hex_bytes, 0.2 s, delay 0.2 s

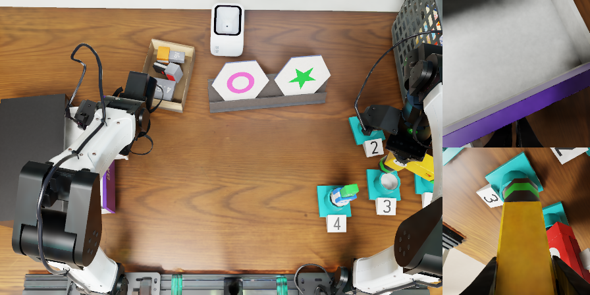R 391 712 240, 27 95 -17, 53 0 85, 36. L -241 827 320, -47 86 21, 32 -5 94, 5. Camera 900, 2 94 33, 100 -2 0

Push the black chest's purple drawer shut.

8058027FC800800800FFF8D47908948068007ECF0B
